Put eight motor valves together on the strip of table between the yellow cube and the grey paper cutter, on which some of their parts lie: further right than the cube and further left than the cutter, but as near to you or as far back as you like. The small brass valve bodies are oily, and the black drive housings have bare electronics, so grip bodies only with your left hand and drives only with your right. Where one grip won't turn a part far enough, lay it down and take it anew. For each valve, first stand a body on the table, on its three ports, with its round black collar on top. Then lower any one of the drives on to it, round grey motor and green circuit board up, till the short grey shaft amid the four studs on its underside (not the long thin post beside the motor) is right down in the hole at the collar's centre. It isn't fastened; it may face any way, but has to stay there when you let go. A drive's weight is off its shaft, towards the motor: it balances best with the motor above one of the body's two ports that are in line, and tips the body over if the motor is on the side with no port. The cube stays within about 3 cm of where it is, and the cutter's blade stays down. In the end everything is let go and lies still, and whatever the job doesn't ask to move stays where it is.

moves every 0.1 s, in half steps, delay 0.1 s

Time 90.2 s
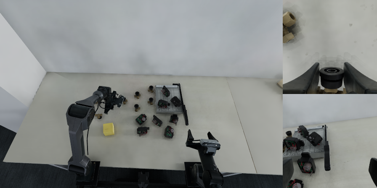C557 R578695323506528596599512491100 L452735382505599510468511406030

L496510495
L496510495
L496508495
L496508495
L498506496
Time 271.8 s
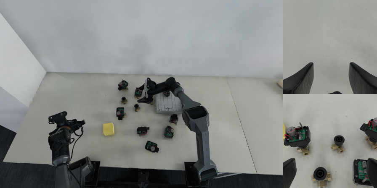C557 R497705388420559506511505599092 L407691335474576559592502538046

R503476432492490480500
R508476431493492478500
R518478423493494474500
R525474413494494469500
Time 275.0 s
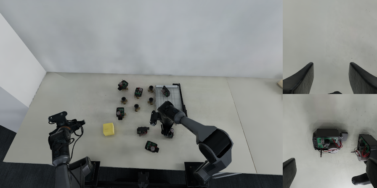C557 R541714339521598502525493597092 L407691335474576559592502538046

R515514488494500491500
R512510489494500494500
R511508491494500494500
R511508491496500495500
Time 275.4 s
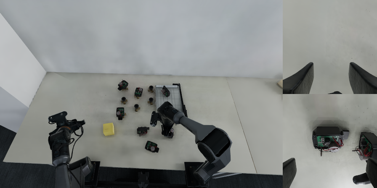C557 R542715338523597501525493597092 L407691335474576559592502538046

R511508491496500495500
R508506491496500495500
R505504496
R502502497
hold
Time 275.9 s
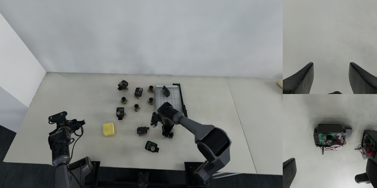C557 R543716337525597499525494597092 L407691335474576559592502538046

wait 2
R504528501497500498500
R509554501495500497500
R509578504495502497500
R508586510
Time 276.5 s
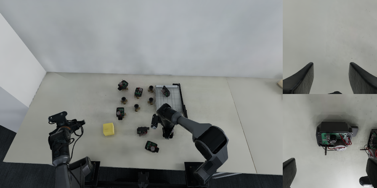C557 R545721335529596495524498597092 L407691335474576559592502538046

R504564512
R504548512
R503542509
R503536509
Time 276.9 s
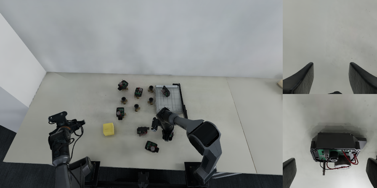C557 R546732336529595495525498597092 L407691335474576559592502538046

R502528508
R499516509503500502484
R499508509503502502484
R499504509503502502493
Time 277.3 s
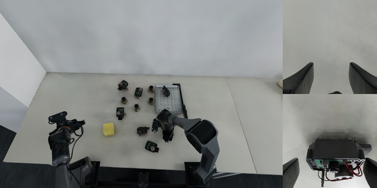C557 R547736336529595495525498597081 L407691335474576559592502538046

R497502508
R497502508
R497502508
R498502506
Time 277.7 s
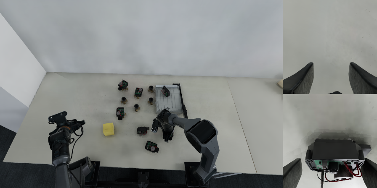C557 R547736336529595495525497597077 L407691335474576559592502538046

R499502504
R499500502500500500474
R500500500500500500474
R500500500500500500487
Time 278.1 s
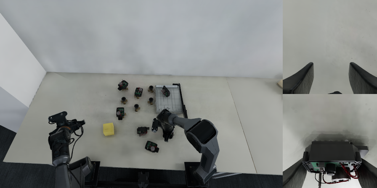C557 R546736337528596496525497597065 L407691335474576559592502538046

R500500500500500500487
R500500500500500500487
R498468499
R498434499
R494406513501490503490
R486392524504482505490
